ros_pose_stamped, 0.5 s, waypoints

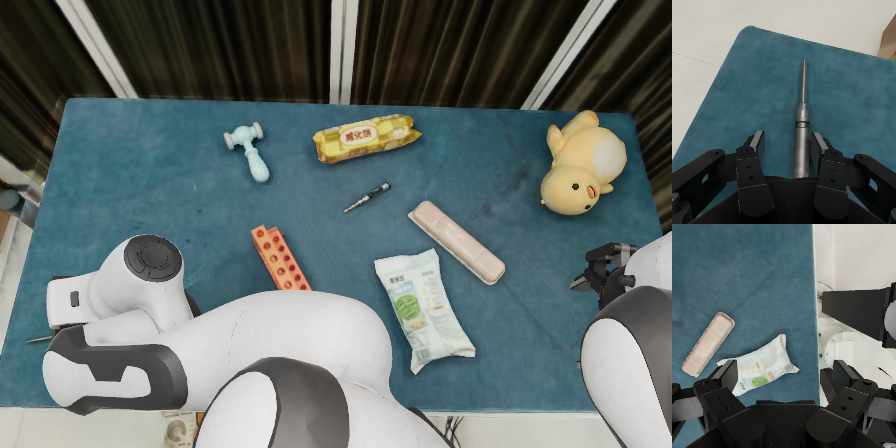R 333 -244 308, -1 1 -100, -100 0 1, 85. L 295 447 30, -20 53 -82, 94 34 -1, 42. Camera 191 56 886, 38 0 -93, 10 -99 4
right_pose: {position: {x: 0.3330, y: -0.2439, z: 0.3076}, orientation: {x: -0.707, y: 0.707, z: 0.007, w: 0.000}}
right_gripper: {position: 0.0850}
left_pose: {position: {x: 0.2945, y: 0.4475, z: 0.0304}, orientation: {x: -0.549, y: -0.781, z: -0.167, w: 0.246}}
left_gripper: {position: 0.0424}

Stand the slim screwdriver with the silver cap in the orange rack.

left_pose: {position: {x: 0.3061, y: 0.4490, z: 0.0281}, orientation: {x: -0.560, y: -0.774, z: -0.172, w: 0.240}}
left_gripper: {position: 0.0425}
